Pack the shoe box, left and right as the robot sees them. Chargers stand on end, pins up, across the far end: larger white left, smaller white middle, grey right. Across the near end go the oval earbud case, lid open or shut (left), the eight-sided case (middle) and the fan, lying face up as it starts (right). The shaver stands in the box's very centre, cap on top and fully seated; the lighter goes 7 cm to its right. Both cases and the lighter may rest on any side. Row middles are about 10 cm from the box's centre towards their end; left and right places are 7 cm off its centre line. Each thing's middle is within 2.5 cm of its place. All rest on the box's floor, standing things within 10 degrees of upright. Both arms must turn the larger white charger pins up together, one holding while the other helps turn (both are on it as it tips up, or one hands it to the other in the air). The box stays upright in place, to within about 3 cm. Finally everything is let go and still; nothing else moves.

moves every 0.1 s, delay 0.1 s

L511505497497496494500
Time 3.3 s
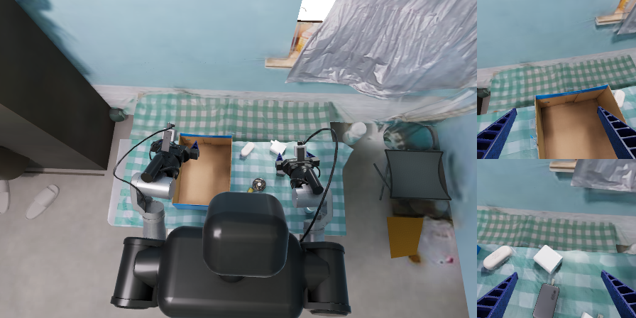C572 R553793356490559580599501512104e560757236 L445764358516559579598498481104e431759252

L522509495493491488500
L530510494492491485500e512501507
L530510495492491486500e504500506
L527512494491490488494
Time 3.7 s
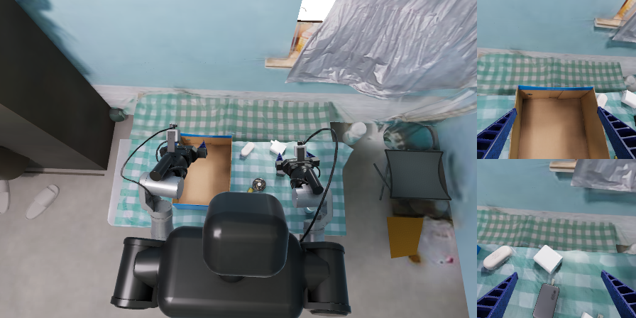C572 R553793356490559580599501512104e560757236 L454767356517563575598480495104e436759253

L529511494492490487494
L529512493492490487495e504500504
L528513493491489487500e498499506
L526512492491490488500
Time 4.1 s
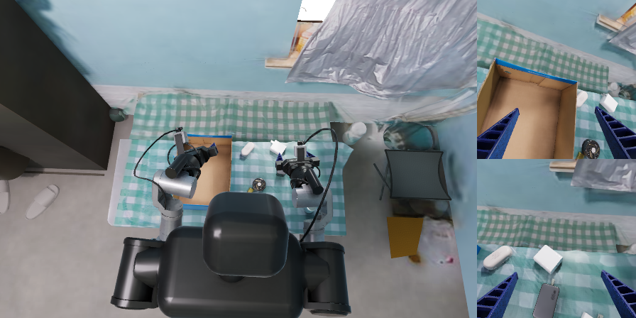C572 R553793356490559580599501512104e560757236 L466773352518570569590460517097e440759255

L526513491492490489500
L526513489492488488500e500500503
L526514488491488488500e497500504
L523514488491489490494
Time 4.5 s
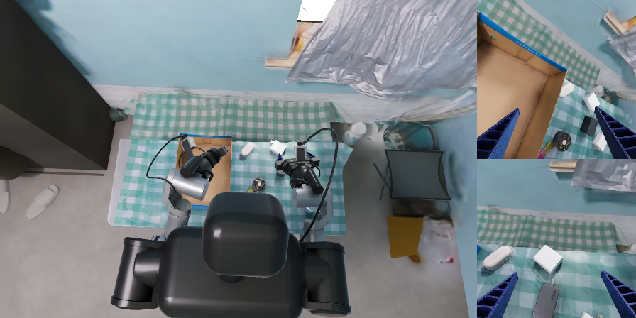C572 R553793356490559580599501512104e560757236 L477778348519575563576448539097e441759256

L523514487491489490494
L524515485491488489495e499500500
L522516484491488490500e497500500
L520515483491488491500
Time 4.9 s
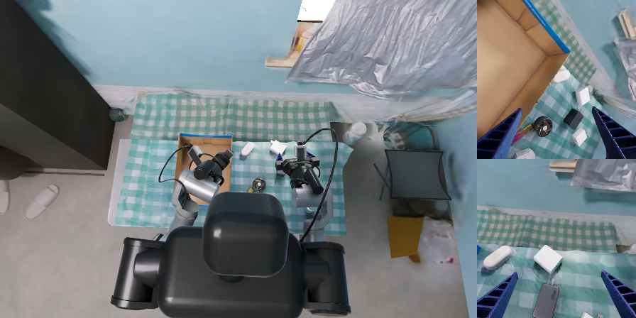C572 R553793356490559580599501512104e560757236 L486783342521580556558444559089e442759256

L519515482491487491500
Re500500500 L512510488494493495500e492500502
L511511488494493495500e494500501
Re500500500 L506507493497494497500e494500502
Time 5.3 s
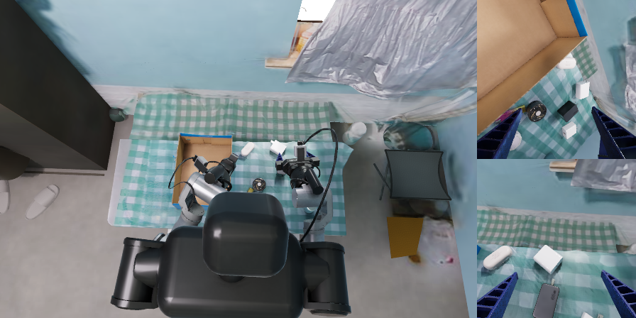C572 R553793356490559580599501512104e560757236 L491788337521583551542445572089e442759255

L511510488495493495500
L514513484492489492494
Re500500500 L511510487494493495494e497500500
L509510487495492496500e493500501
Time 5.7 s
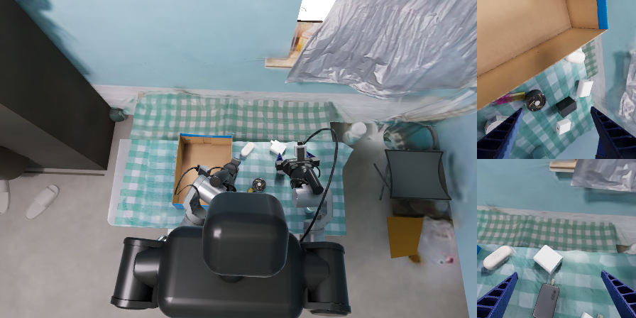C572 R553793356490559580599501512104e560757236 L496791332522585547530448580085e443759253

L512513483493488494500
Re500500500 L510511487494493495500e500500497
L510510487494492495500e497500500
L512513484492487494500
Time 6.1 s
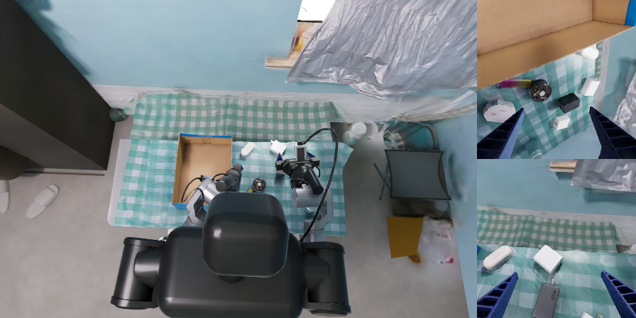C572 R553793356490559580599501512104e560757236 L499795326522587543514454587084e442759252

Re500500500 L511510487494493496500e500500499
L510510487494492496500e497500500
Re500500500 L505507492497494498494e494500503
L510510486495492496494
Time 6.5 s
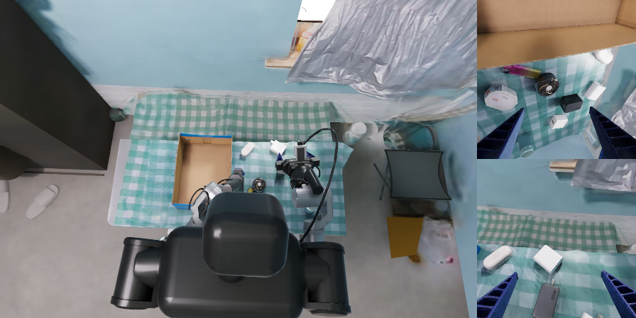C572 R553793356490559580599501512104e560757236 L504799321523590538498462592081e442759251

L512514483492487494500
Re500500500 L510510486494492496500e498500502
L509510487494492497500e495500505
Re500500500 L506507492496495498500e495500506
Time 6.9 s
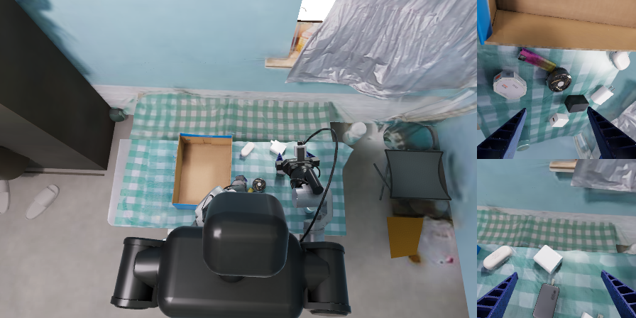C572 R553793356490559580599501512104e560757236 L508803315523591533481471594078e443760250

L510510487494492497500
L512513483492487496500
Re500500500 L510510485494492497500e498500502
L509510487495492497500e496500505
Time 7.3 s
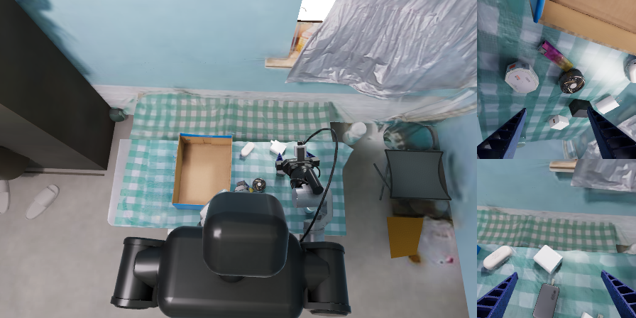C572 R553793356490559580599501512104e560757236 L512807309524593528467481592078e444759249

Re500500500 L506507493497494498500e496500506
L508509488495493498500
L509510488494491497500
L511510486494491497500e501500503
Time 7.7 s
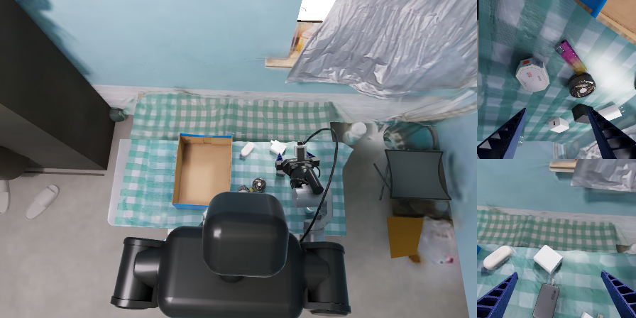C572 R553793356490559580599501512104e560757236 L515810305525594524455489589078e443759251

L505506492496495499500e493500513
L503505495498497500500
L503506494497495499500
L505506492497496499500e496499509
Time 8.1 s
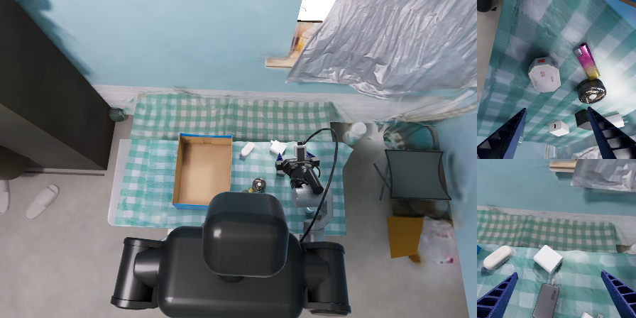C572 R553793356490559580599501512104e560757236 L517812302525594522448494585078e443759253

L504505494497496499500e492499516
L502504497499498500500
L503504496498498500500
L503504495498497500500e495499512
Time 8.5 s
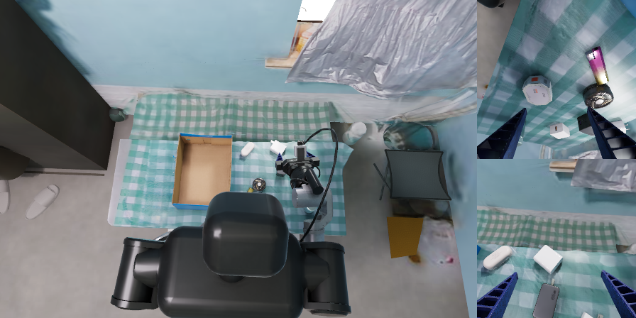C572 R553793356490559580599501512104e560757236 L519814300525595520444498583078e442759255

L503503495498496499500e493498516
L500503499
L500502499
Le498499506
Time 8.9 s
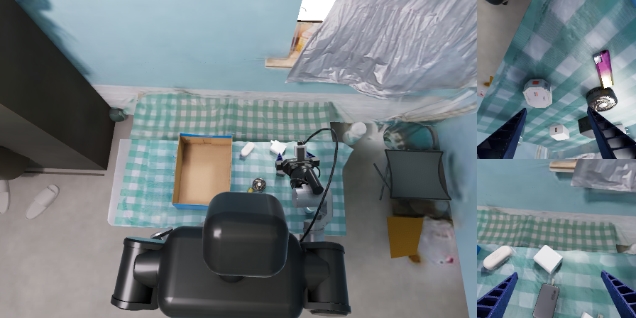C572 R553793356490559580599501512104e560757236 L520814299525595519441500580078e440759259

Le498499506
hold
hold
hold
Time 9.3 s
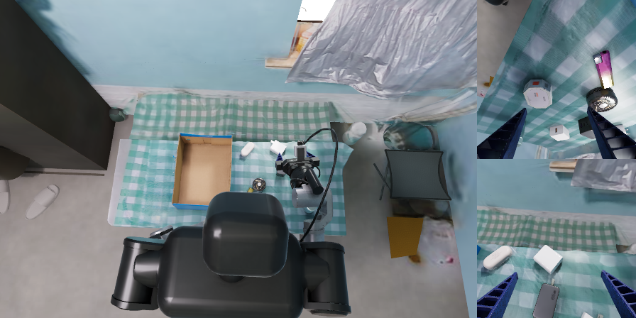C572 R553793356490559580599501512104e560757236 L520815299525595519441500581078e440758260

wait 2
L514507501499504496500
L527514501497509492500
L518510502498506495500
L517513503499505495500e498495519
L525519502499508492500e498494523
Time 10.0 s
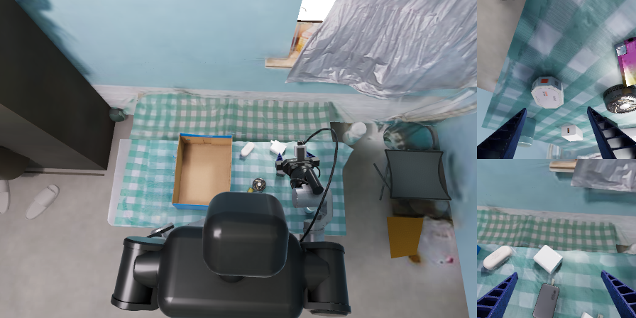C572 R553793356490559580599501512104e560757236 L528819299535593513449507585078e441758263

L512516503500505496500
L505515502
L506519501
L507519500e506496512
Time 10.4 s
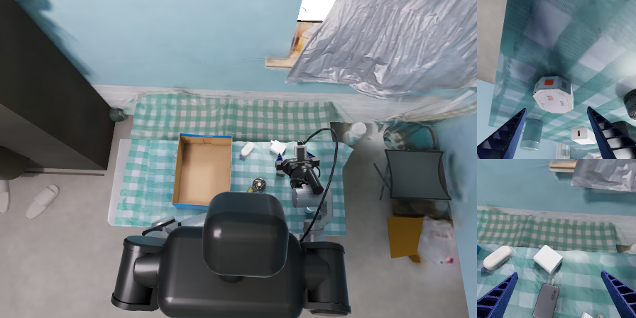C572 R553793356490559580599501512104e560757236 L534827299541591510454511588078e441756268

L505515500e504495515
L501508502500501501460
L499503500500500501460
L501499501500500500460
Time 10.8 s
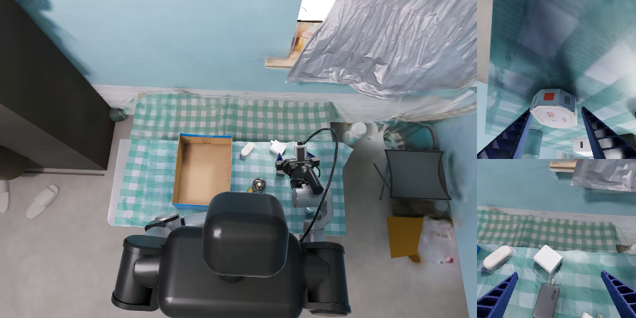C572 R553793356490559580599501512104e560757236 L535831300540591510454510588054e442755271

L501499499500500500460
L501499499500500500460
L501499500500500500460
L499481500500503501490
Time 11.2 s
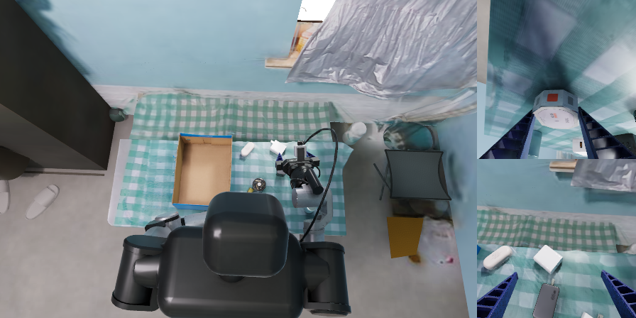C572 R553793356490559580599501512104e560757236 L535831300540591510454510588054e442755272

L497464501501505502490
L496455505503511502490
L493457504502517504490
L490458507503518505490
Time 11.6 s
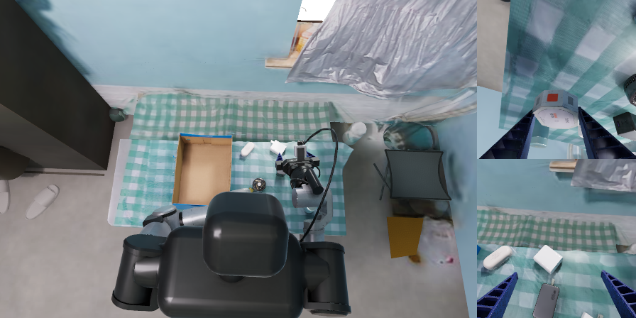C572 R553793356490559580599501512104e560757236 L532819299537593506465508593054e441753277

L489458507503518504490
L494475505502511502490e495486522
L500491505502503500490e497493511
hold
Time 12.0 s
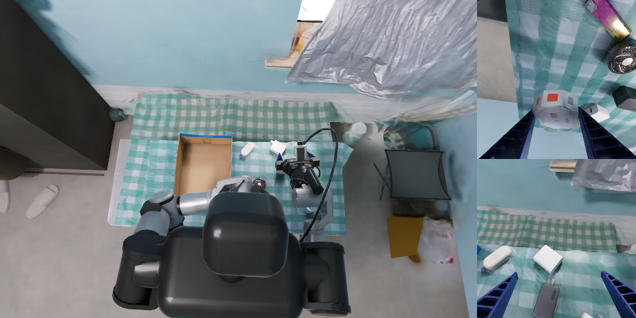C572 R553793356490559580599501512104e560757236 L529806301532595502483504599054e439747287

hold
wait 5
L488495502501508502490
L477490505502515504490
L473488510502517505490
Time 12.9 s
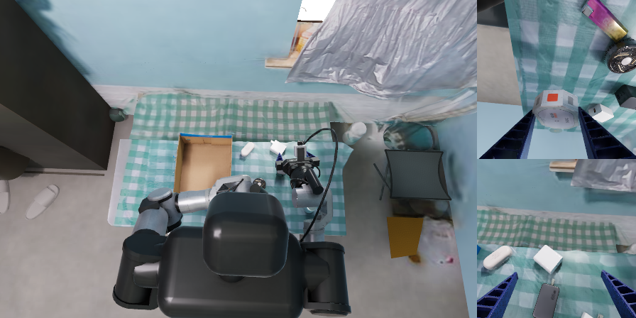C572 R553793356490559580599501512104e560757236 L526805301531595500492503600054e437745290

L474488509502518505490
L473488510502518504490
L473488509501518504490
L473488509501518504490
